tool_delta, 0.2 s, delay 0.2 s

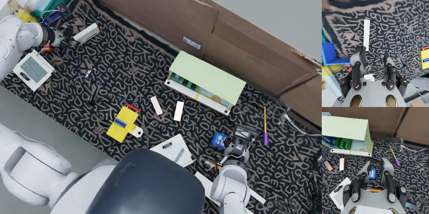R 278 1079 91, 30 56 77, 94 -1 -35, 24. L -343 1148 466, 51 82 26, 64 -16 -75, 46. Camera 1272, 0 99 17, 100 0 0

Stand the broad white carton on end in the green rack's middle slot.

R498556485501490498501 L490475505507494514501
